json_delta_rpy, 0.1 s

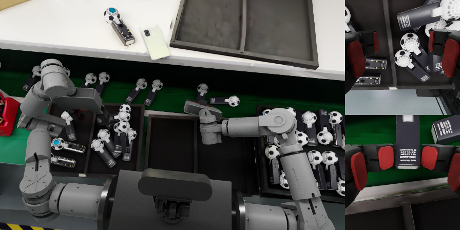R 598 -100 28, 55 1 -83, -14 -99 -10, 18. L 383 430 163, 1 -1 -100, 0 -100 1, 106. Camera -15 10 1226, 41 3 -91, 11 -99 2

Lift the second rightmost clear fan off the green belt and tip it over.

{"right": {"position": {"x": 3.0, "y": 4.5, "z": 7.4}, "rotation": {"roll": 5.3, "pitch": 1.2, "yaw": -3.1}, "grip": 0.08}}
